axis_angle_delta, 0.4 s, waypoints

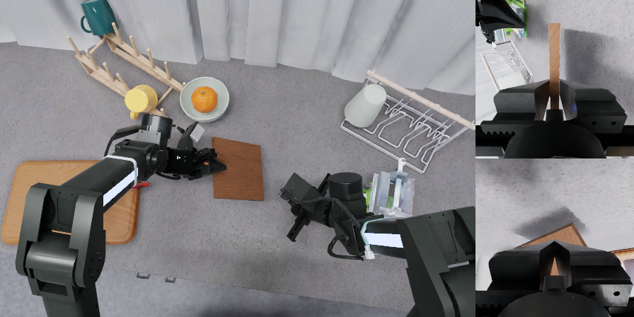R 340 -123 83, 44 56 -70, -79 62 0, 0. L 413 34 115, 6 -79 -60, 7 61 -79, 11. Camera 141 -2 886, 36 -1 -93, -4 -100 -1

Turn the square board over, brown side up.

right position: 0.0 0.0 0.0
left position: 0.5 -1.5 -2.2; rotation: -0.45 0.70 0.56 6.7; gripper: 0.0
